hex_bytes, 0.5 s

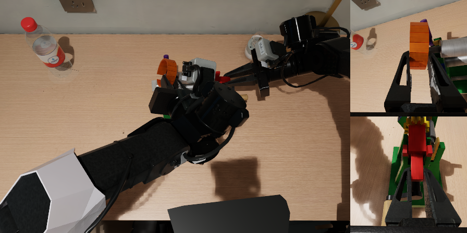R 128 550 312, -94 33 -8, -9 -2 100, 14. L -11 479 268, -28 40 87, 89 45 7, 20. Camera 683, 0 93 37, 100 0 0

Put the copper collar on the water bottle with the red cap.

8037FF802800800800EB27FF75180582180784DCD1
